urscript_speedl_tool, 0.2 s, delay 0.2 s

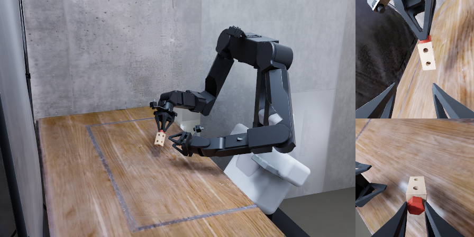R -72 705 1777, -16 71 -69, -78 34 53, 24. L -21 721 1674, -88 4 48, 29 84 46, 53. Camera 824, 0 34 94, 100 0 0

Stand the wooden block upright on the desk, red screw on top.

speedl(in_tool([-0.004, 0.011, 0.029, -0.31, -0.60, 0.06]), a=5) # right
rq_move(255) # right
speedl(in_tool([-0.017, -0.025, -0.060, 0.00, 0.00, 0.00]), a=5) # left
rq_move(118) # left
